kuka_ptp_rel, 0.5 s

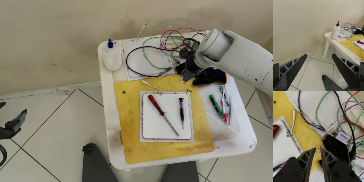R joints -12 -52 -17 -62 53 39 36, 534 -200 55, 15 22 -96, 82 -58 0, 18. L joints 104 -73 -141 -113 16 36 -81, 364 410 208, 77 -28 -58, -37 -93 -3, 82. Camera 120 25 846, 40 -3 -92, -6 -100 0

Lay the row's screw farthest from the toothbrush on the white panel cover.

R: PTP_REL {A1 -3.61, A2 -2.78, A3 -0.27, A4 5.10, A5 -0.05, A6 -3.34, A7 -0.68}
R: GRIP(17.6)
